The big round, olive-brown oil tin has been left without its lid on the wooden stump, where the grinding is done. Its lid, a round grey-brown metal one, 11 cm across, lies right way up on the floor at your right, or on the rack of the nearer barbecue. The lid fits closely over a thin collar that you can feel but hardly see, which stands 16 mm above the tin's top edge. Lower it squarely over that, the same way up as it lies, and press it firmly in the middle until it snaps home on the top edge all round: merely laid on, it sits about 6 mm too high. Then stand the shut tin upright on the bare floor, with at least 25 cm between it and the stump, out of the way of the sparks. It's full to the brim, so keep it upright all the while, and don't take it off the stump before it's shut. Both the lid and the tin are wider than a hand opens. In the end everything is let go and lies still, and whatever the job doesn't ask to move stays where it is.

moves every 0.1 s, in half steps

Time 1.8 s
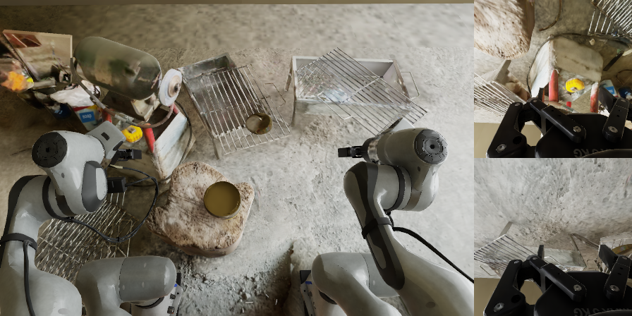C560 R595691365499587549400502495087e584648214 L412691358501588547400503495087e430647209

R487508513492502500500 L522508503500508494500
R477514527486506499500 L544516504501516486500
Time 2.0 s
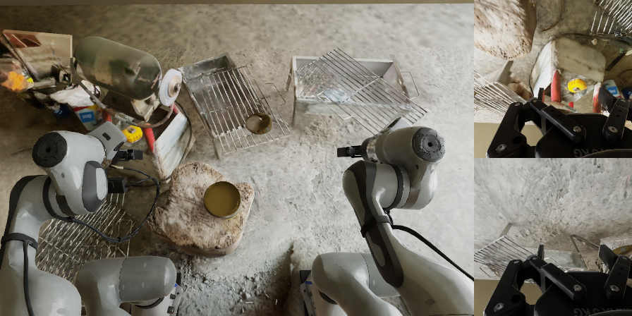C560 R593692366500589546400502496087e584645216 L415692359505588547400506499087e428648209

R464518542480508499500 L564522509503522480500
R464514542480508499500 L563522513505522482500
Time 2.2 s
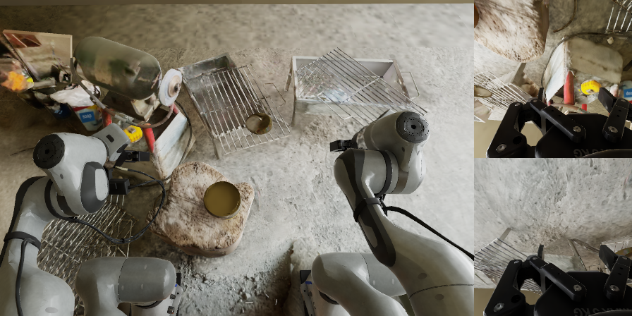C560 R590695370502592540400502499087e584638224 L422695360515587547401513507087e423648209

R462516540480508501500 L567520513503520484500
R460514540480508501500 L565518515503520484500
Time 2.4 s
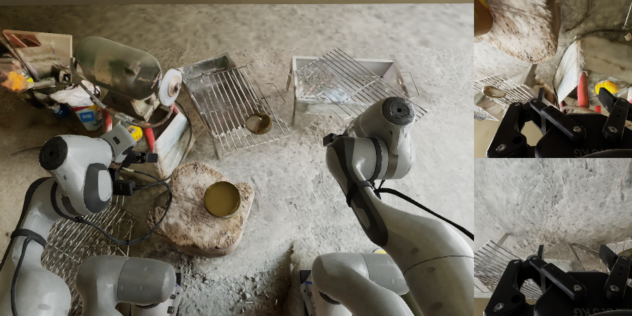C560 R587696373503594535400502501087e583633230 L427697360521586547402517513087e419648210

R460514540480508499500 L565516519503520486500
R462512540480510499500 L565518519503520486500
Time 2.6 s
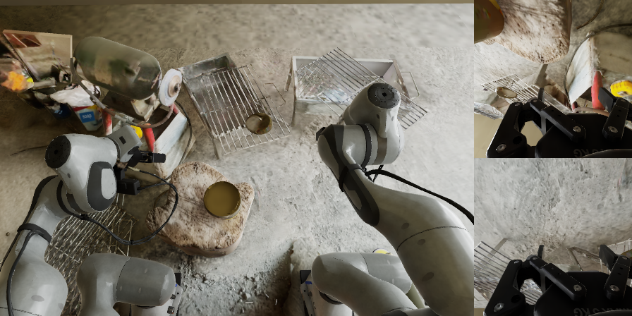C560 R583698378504596528400503504087e583628239 L434698362529584546405522521087e414646212

R462512540482510499500 L567516519503518488500
R464512540482508501500 L565512521503518488500
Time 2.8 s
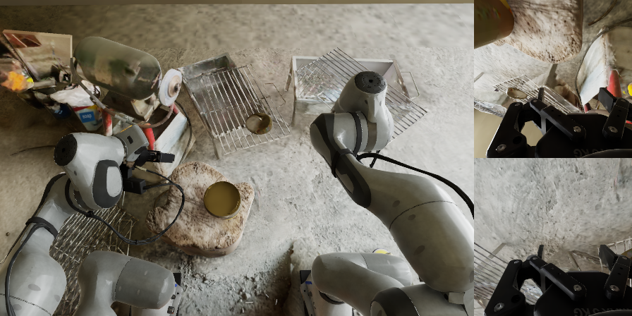C560 R578700383505598519400503508087e582624250 L443700364537582544408526529087e408644217

R464510540482510501500 L567512523503518490500
R466508540482510501500 L567512523502516492500
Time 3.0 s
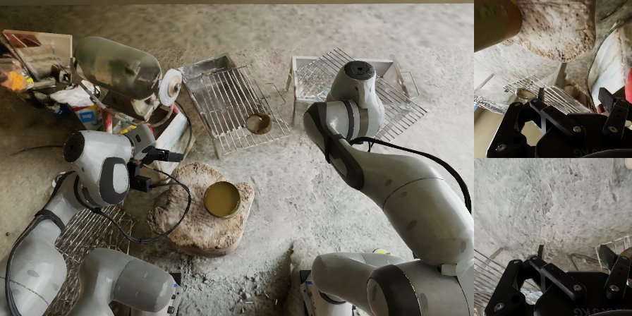C560 R574701387505599513401503512087e581621259 L450702366543580542411529535087e404641222

R464508542482510499500 L565510525502514494500
R464510542484510499500 L563510525502514494500
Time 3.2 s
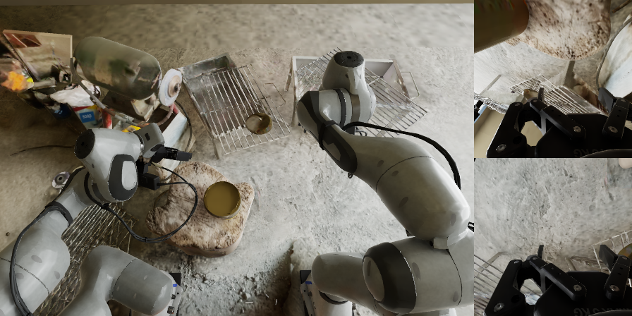C560 R570702391505600507401504515087e581620268 L457703369546579540413530540087e401638228

R466508542484510501500 L563510525502514494500
R468506540484510501500 L565510525502514496500
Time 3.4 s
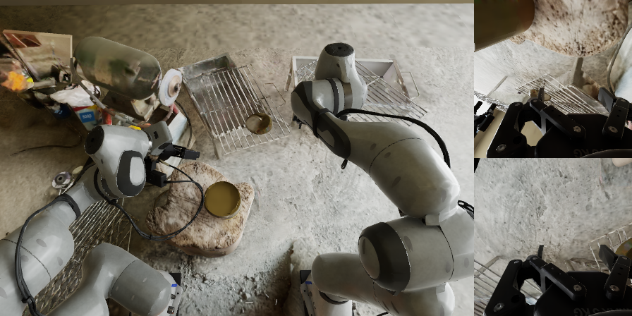C560 R567704395505600501402505519087e580620277 L464704371550578538416531545087e399634234

R466506540484510501500 L565508527502512498500
R464506542484510501500 L565508529500510498500
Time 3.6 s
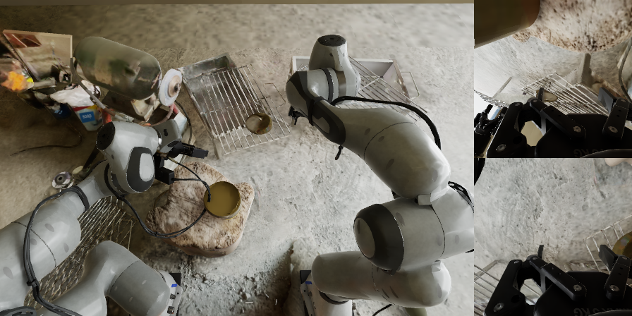C560 R563704399504600495403505522087e580620285 L470705374551578536418531549087e399631241

R466508542486510501500 L565508529500510500500
R468506542486510501500 L563510529500510502500
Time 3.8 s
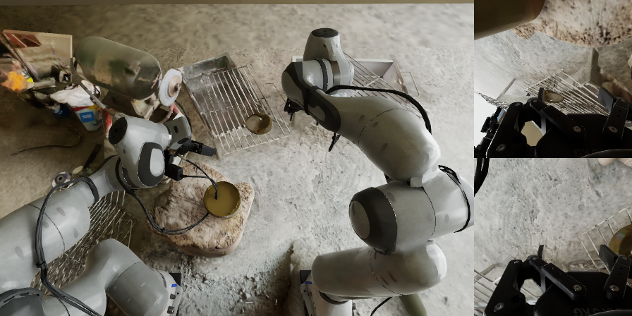C560 R561705403504600491403506525087e580621292 L476706376552578535420531551087e400629247

R466506538486510501500 L563508529500508504500
R464506538486510503500 L563510529500508504500
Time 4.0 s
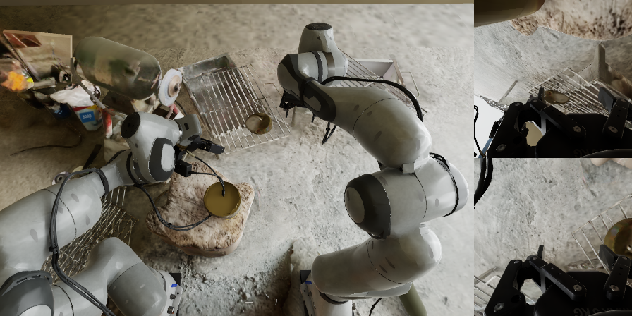C560 R557706408502599485404507529087e580624302 L484707379552579533421530554087e403625255

R464508540486510503500 L563508529500506504500
R466510540486510503500 L562510531500506506500
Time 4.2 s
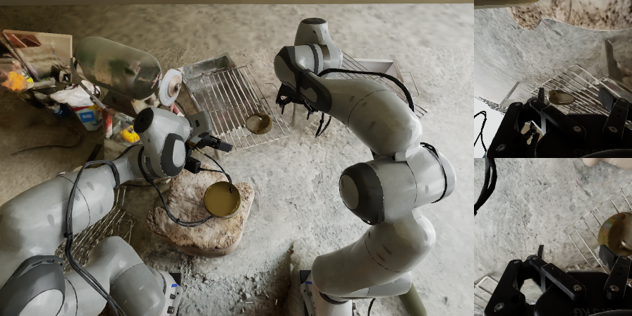C560 R553708412501598480406507532087e579627309 L490708382551580531422528556087e408623262

R464510538488512503500 L562510533498506508500
R464510538488512503500 L562510533497504510500
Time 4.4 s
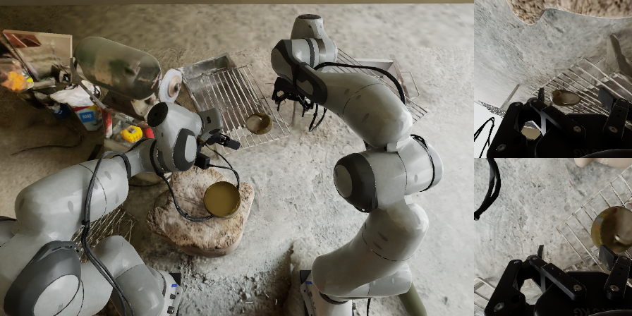C560 R550709416498597476407507536087e578631317 L497709385549582530422526558087e413621267

R464510534488510503500 L560510535495502510500
R464512536488510503500 L558510535495502512500
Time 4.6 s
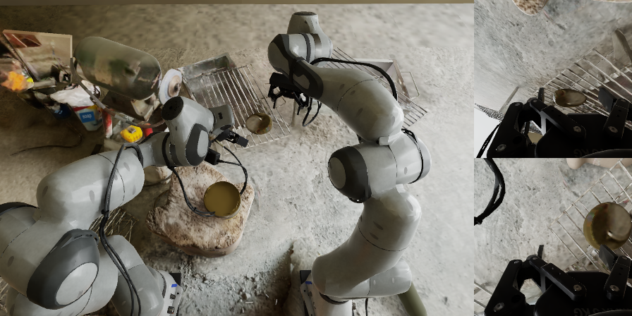C560 R546711420496596472408508539087e578636324 L503710388547584528422524558087e420620273

R466512534490510505500 L558510537495502514500
R464512534490510505500 L558510537495502514500
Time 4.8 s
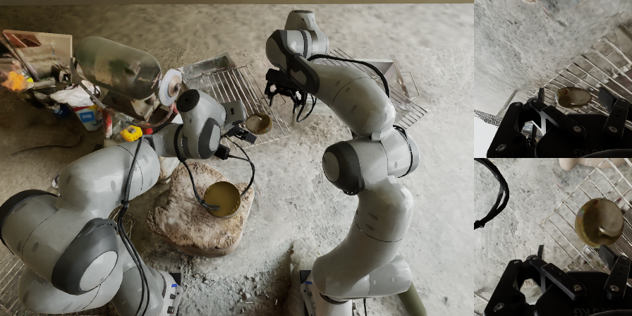C560 R543712422494595469409508542087e577639328 L508711391544586527422522558087e425620277

R464514532490512505500 L550514545495500516500
R462518530490512505500 L541518552495498518500
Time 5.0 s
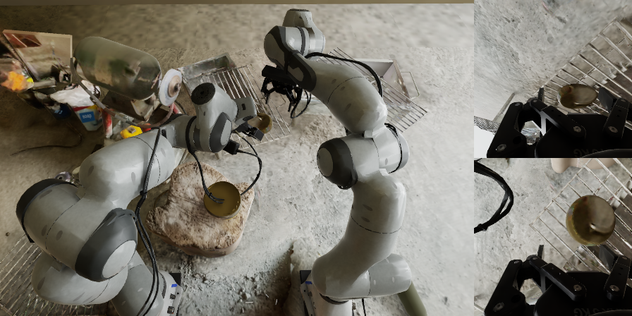C560 R539714426490593466412507546087e576646335 L514713397538589525420517558087e433621283

R477510517494506504500 L524510533495498512500
R479508515496504504500 L512508531495498512500
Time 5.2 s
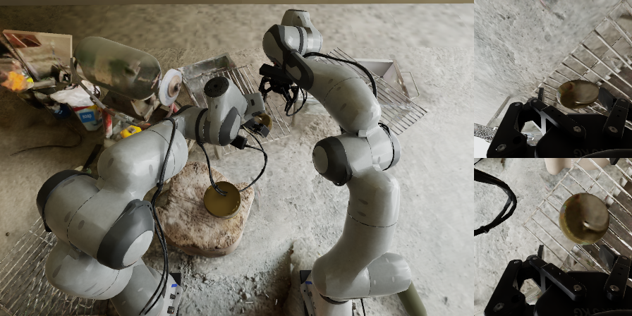C560 R537716428488593464413507548087e575651339 L517715400534591524419515557087e439622287

R475508515494506504500 L500508532495498512500
R475514517494508506500 L506512540495498514500
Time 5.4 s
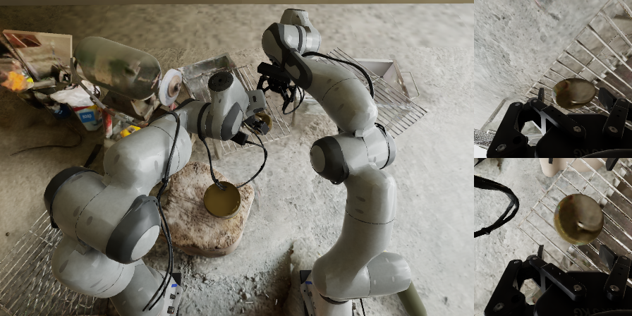C560 R534717430486592463414507550087e574654341 L517716404529593523418512557087e441623290

R481514515496506504500 L504512530495498512500
R486502509498504504500 L493506524495498510500
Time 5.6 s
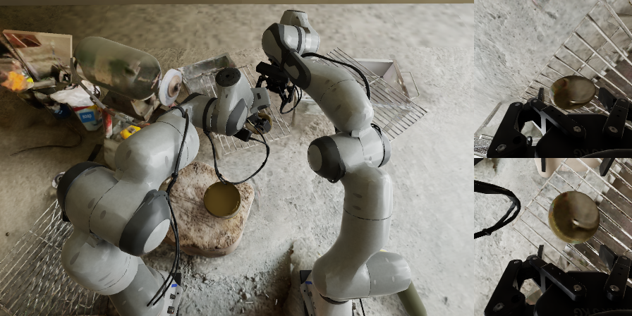C560 R533718431483591462415506552087e573657343 L517717407526594521418510556087e444624293

R486502507496504502500 L489502519498498508500
R488508507 L495504518
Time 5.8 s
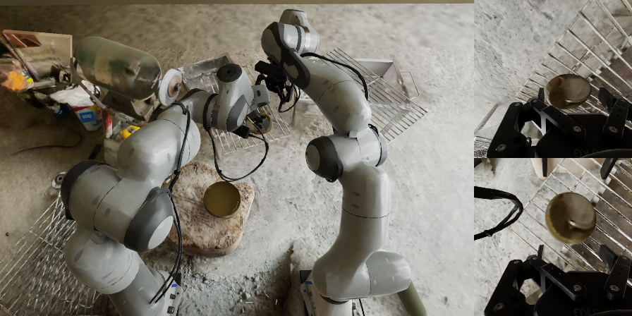C560 R532719432483590461415506553087e573659345 L516717409523595521417508555087e445625294

R490506505498502502500 L497506514498498504500
R490502503 L495506514498498506500
